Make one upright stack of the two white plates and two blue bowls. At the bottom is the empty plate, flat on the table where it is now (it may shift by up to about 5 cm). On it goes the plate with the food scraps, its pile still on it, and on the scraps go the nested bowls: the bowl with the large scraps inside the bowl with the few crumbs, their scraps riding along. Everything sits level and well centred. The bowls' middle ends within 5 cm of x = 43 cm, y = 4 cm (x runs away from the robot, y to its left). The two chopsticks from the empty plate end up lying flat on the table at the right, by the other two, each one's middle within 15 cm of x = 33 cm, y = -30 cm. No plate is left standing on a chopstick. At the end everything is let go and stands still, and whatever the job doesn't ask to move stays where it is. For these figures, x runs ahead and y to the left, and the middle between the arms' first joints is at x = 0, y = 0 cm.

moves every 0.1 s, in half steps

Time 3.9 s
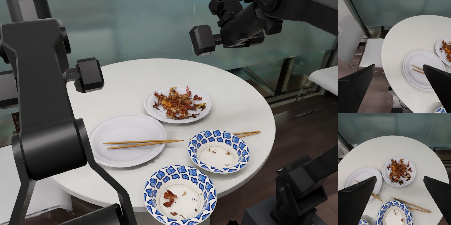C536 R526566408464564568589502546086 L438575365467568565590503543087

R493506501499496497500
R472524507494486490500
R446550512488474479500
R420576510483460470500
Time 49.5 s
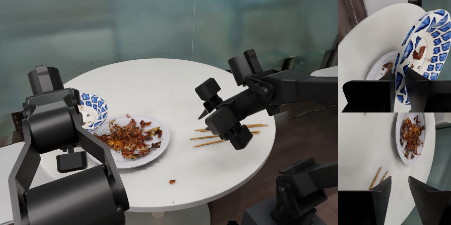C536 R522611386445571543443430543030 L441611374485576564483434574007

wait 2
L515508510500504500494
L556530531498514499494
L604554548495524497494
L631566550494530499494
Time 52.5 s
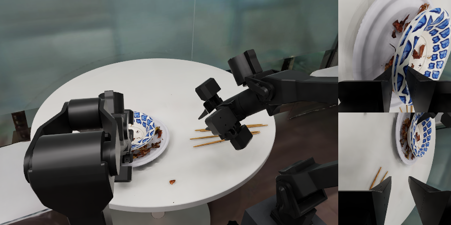C536 R522611386445571543443430543030 L469633383500579562500438579018

L500498496500500500507
L501490489500500500506
L500484482
L499486484
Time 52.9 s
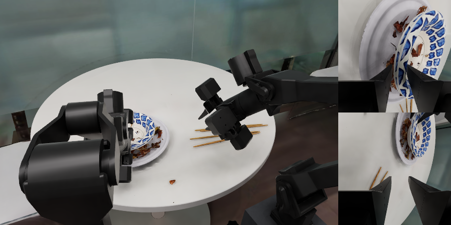C536 R522611386445571543443430543030 L470631381500579562500438579025

L500486482
L499482479
L500480478
L501482480
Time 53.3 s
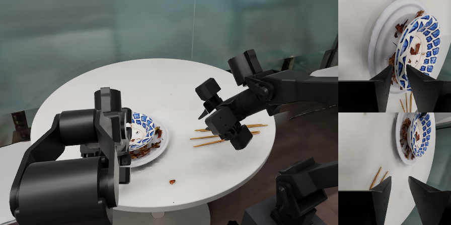C536 R522611386445571543443430543030 L469627377500579562500438579025

L501480485
L500476487
L500472487
L499470488
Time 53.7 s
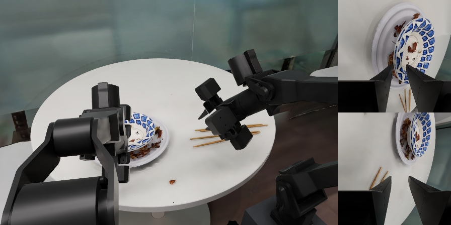C536 R522611386445571543443430543030 L469622374500579562500438579025

L499472488
L502472487
L501472489
L500470491
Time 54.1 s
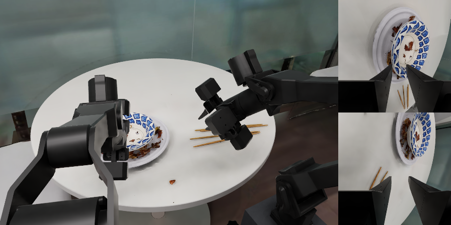C536 R522611386445571543443430543030 L469617372500579562500438579025

L500470491
L500474491
L500486496
L500496500
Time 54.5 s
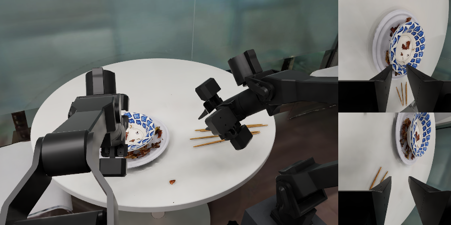C536 R522611386445571543443430543030 L469613371500579562500438579025

hold
hold
hold
hold
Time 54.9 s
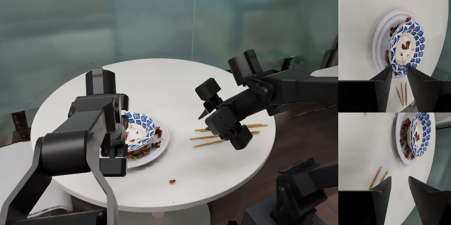C536 R522611386445571543443430543030 L469613371500579562500438579025

hold
hold
hold
hold
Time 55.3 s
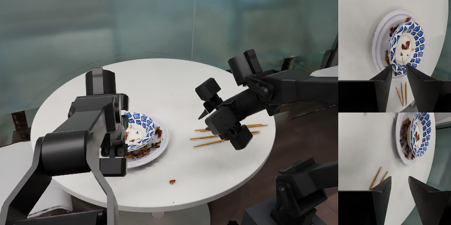C536 R522611386445571543443430543030 L469613371500578562500438578025

hold
hold
hold
hold
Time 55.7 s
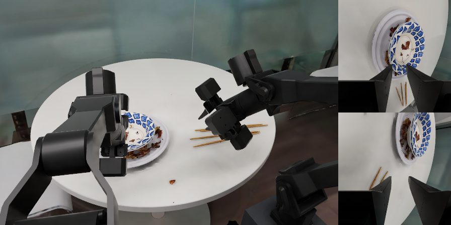C536 R522611386445571543443430543030 L469613371500578562500438578025

done
